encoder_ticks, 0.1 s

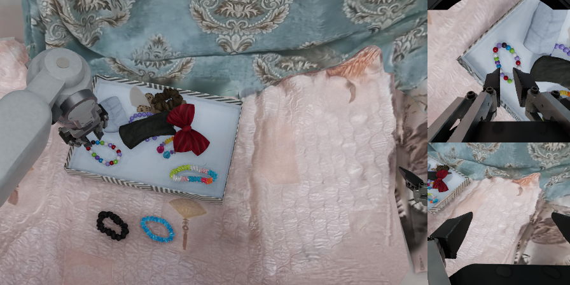R joints -105 43 56 127 46 -35 -7, 413 -326 260, 77 22 -59, 28 -96 1, 98. L joints 0 -57 47 -63 -143 26 -68, 595 239 86, 13 2 -99, 53 -84 6, 20. Camera 120 58 1055, 41 -5 -91, -13 -99 0
856,2539,2686,3497,2568,1654,1970,98,2048,1400,2586,1326,427,2340,1272,20

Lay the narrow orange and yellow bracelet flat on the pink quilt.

856,2539,2686,3497,2568,1654,1970,98,2034,1400,2615,1298,481,2438,1318,20
